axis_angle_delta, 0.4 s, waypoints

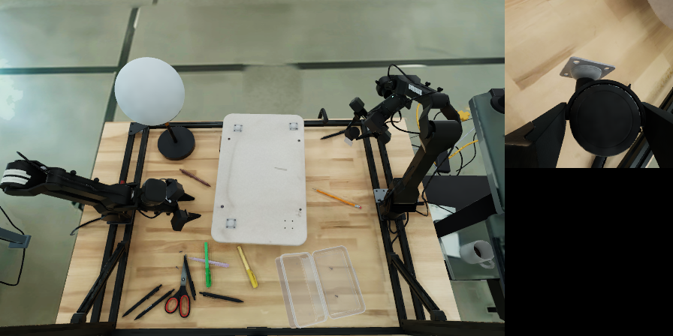R 278 -360 93, -18 61 -77, 63 67 39, 49. L 21 214 32, 10 -78 -62, 86 38 -35, 80. Camera -315 0 1023, 44 1 -90, -1 -100 -1

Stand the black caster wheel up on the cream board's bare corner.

right position: -8.7 6.4 2.4; rotation: -0.57 -0.48 0.67 27.4; gripper: 3.0
